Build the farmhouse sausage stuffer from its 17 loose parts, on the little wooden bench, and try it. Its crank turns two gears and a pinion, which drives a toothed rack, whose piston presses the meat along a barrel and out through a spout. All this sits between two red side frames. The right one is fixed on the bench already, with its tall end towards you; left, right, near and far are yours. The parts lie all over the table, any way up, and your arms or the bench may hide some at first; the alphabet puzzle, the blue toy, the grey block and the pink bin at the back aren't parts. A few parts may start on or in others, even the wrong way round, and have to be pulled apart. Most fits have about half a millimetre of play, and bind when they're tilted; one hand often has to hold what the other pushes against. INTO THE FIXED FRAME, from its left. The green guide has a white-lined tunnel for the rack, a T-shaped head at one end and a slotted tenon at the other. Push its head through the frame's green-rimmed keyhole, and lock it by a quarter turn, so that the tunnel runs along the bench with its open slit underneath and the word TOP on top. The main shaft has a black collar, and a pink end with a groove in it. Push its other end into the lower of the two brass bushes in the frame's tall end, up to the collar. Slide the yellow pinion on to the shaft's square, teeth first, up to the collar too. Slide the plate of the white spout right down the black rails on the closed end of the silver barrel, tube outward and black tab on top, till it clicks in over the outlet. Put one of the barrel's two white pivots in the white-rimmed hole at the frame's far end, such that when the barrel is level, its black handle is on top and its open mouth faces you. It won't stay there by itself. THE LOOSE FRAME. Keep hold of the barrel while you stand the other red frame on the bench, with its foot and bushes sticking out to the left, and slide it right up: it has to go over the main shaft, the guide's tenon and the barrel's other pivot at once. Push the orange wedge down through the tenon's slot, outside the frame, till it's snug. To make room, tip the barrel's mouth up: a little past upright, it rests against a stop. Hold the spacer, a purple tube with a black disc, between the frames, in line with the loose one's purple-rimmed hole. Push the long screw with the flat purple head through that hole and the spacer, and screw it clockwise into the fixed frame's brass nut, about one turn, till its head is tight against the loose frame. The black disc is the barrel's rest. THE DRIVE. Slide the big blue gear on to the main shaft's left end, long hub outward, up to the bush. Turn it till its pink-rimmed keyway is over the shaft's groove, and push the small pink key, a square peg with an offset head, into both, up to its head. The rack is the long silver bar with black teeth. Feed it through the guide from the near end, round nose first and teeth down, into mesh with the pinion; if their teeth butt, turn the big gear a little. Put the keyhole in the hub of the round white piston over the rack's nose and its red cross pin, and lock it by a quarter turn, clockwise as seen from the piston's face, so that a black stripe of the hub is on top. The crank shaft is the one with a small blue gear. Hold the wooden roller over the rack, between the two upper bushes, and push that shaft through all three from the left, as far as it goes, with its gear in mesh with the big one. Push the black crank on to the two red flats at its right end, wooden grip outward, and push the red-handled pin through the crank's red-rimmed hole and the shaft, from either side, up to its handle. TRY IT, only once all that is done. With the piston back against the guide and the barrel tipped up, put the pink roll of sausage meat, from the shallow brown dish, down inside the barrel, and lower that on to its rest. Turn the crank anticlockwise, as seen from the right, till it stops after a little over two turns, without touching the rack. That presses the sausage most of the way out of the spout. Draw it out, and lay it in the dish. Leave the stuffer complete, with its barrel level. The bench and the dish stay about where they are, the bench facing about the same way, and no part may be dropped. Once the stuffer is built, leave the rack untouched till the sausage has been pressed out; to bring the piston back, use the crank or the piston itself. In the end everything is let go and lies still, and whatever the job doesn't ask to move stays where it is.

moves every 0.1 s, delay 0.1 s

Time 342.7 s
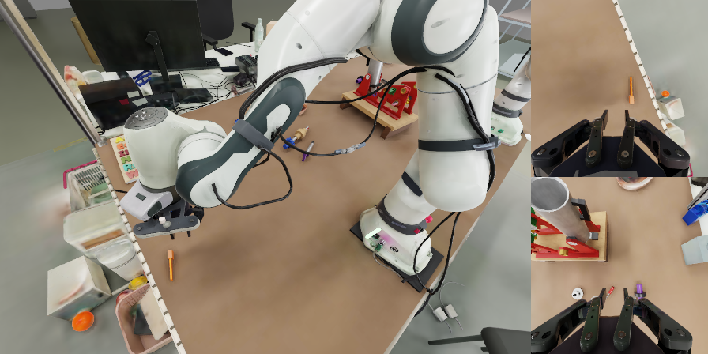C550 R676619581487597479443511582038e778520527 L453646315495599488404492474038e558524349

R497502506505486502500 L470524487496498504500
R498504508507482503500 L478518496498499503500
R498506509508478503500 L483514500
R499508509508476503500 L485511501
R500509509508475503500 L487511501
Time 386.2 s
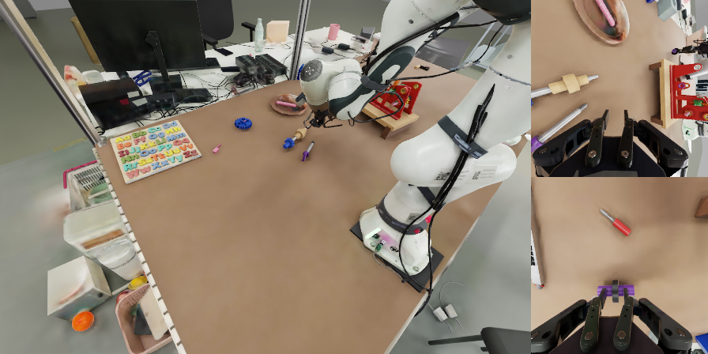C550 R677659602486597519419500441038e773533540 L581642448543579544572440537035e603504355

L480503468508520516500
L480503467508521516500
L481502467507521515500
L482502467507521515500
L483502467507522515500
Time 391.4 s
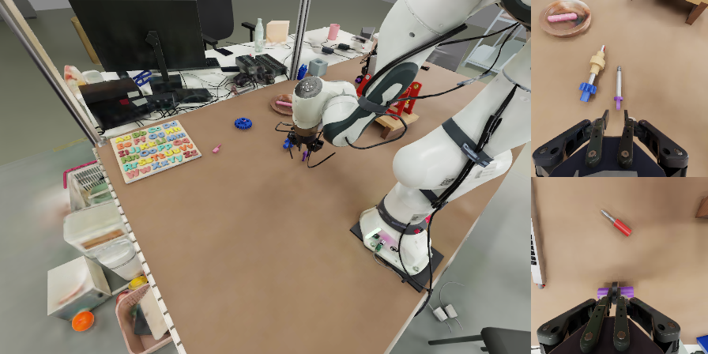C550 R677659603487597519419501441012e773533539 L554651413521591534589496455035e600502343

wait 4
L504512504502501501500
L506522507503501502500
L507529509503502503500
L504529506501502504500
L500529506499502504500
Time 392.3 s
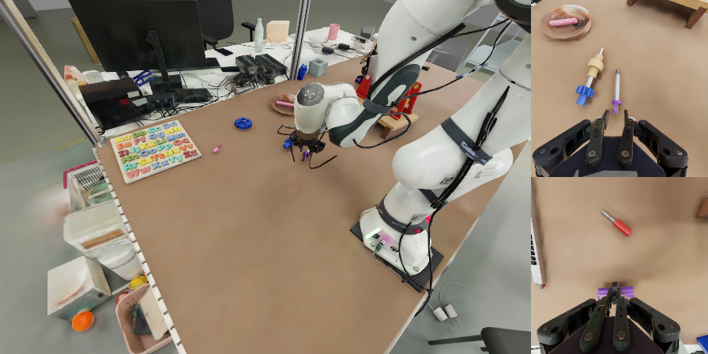C550 R677659603487597519419501441012e773533539 L558654414522589539590497456035e600503346

L495526508498502505500
L493523510498502505500
L493522510499502504500
L494521510499502504500
L495519509499501504500
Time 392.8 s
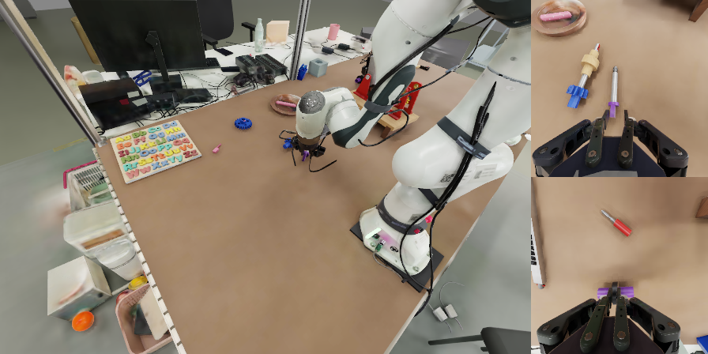C550 R677659603487597519419501441012e773533539 L559660415522590538589498455035e599505355

L496518509499501503500
L496518509499501503500
L496517508499502503500
L496515507499502503500
L496513506499502502500
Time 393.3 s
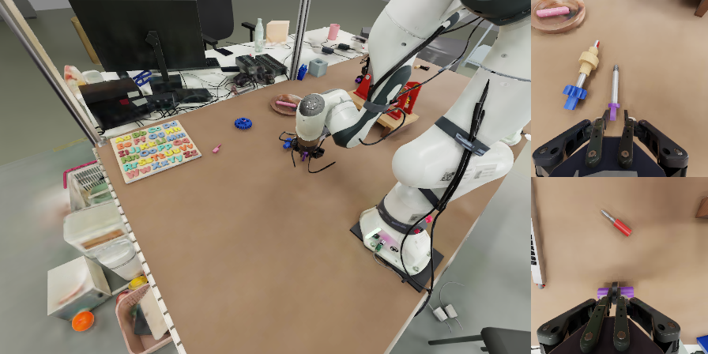C550 R677659603487597519419501441012e773533539 L559663416521590538590498456035e599506360

L496511506
L497510506
L497509506500501502465
L498509506500501502465
L498509506500501502469
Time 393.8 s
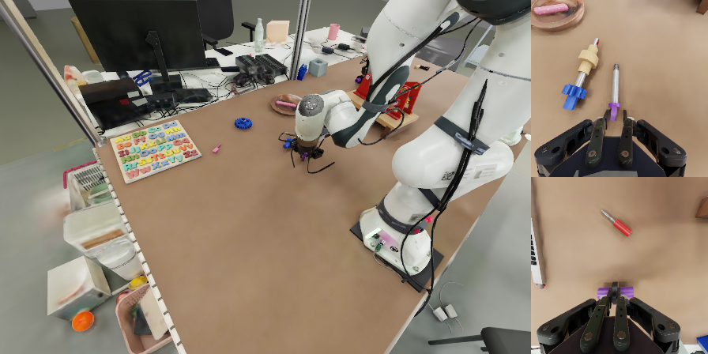C550 R677659603487597519419501441012e773533539 L559664416520591537590498455026e599507361

L498509506500501502479
L498509506500502502489
L498509506500502502490
L497509506500502502490
L497509506
L498509506
L498509506
L498509506
L498509506
L498509506
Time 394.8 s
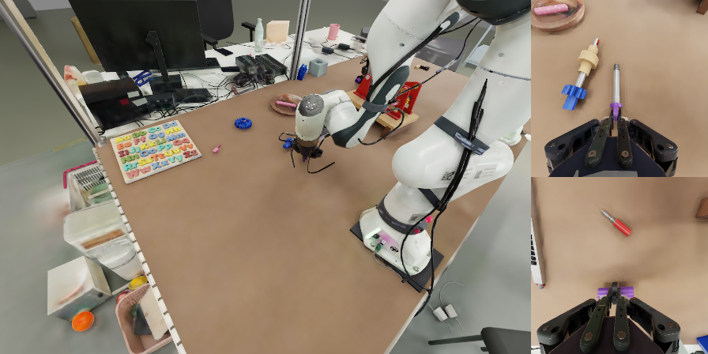C550 R677659602487597519419501441012e773533539 L559664417520590537589498455010e599507361

L498509504
L498509502
L499509500
L499509499
L500509499
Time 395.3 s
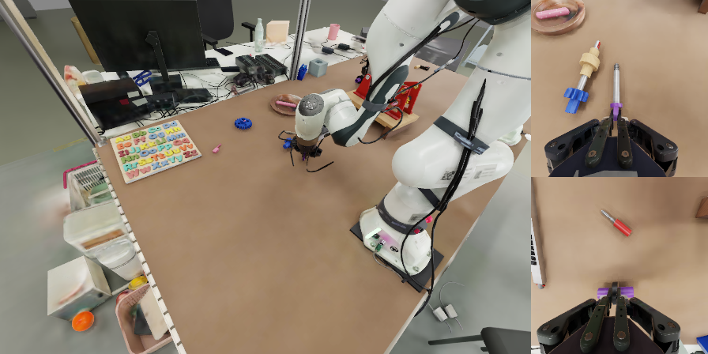C550 R677659602487597519419501441012e773533539 L558664418520590538589500454010e599507362

L500509498
L500509498
L500509498
L500509498
L500509498
L500509497
L500509497
L500509497
R500491499 L500498497
R500481499 L500487497
R500461499 L503467501
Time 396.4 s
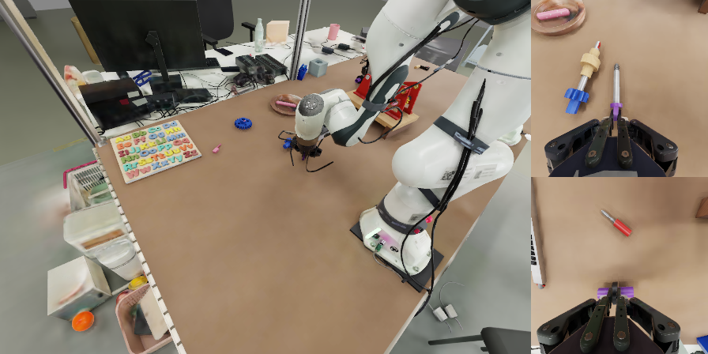C550 R678659602488597519419502441012e773533539 L558664419520590538589500454010e599507361

R499441499 L506448505499501500490
R498420499 L519437520502503500490
R499407499 L532434532504504500490
R502426499 L530451524505503500490
R503436498 L532464523504503500490
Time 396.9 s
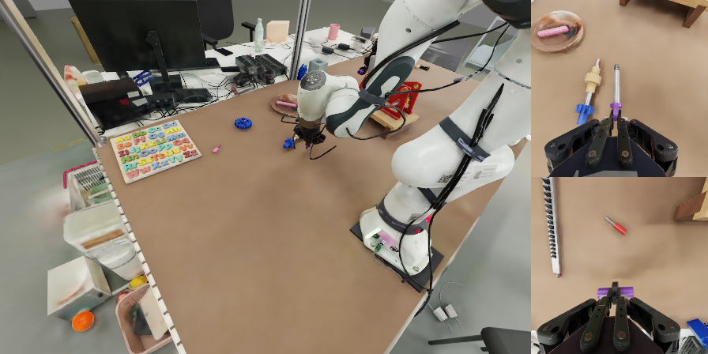C550 R676643603489597520418502443012e776527536 L562650426523591534585498448010e601503350

R503444497 L530474521502504500490
R502444497e522481492 L531477524501505500490
R502452498e520484495 L524481520501504500490
R502448500 L523482525502504499490
R503445502 L524482529502505499490
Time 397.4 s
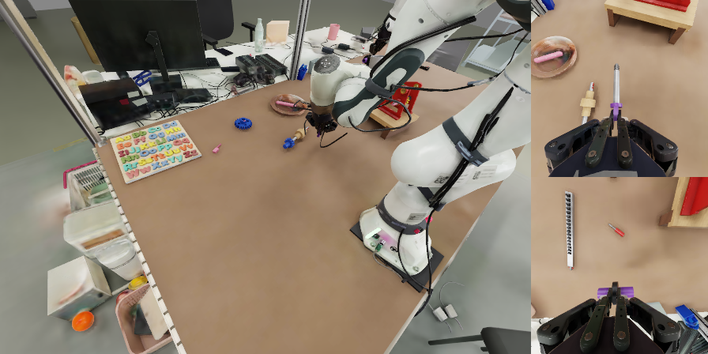C550 R677627602489598519418502443012e781521532 L573643435526590535581499442010e604502344

R502440501 L528482534502506499490
R501448499 L522485528501504499490
R501447497500498502490 L522488530500504499490
R501446497 L523490532500505498490
R501441498 L526491536500506498490
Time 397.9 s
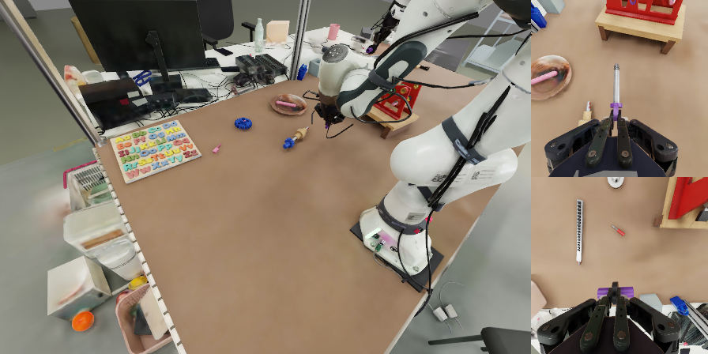C550 R677613603489598519418502443012e784518530 L583639445529589534576500435010e606502346

R501449499 L520492530500504499490
R501447498 L520493532500504499490
R501446497e512492495 L522492534500504498490
R501441497499497501490e511493496 L526491539501505498490
R501450498 L520492533501503498490
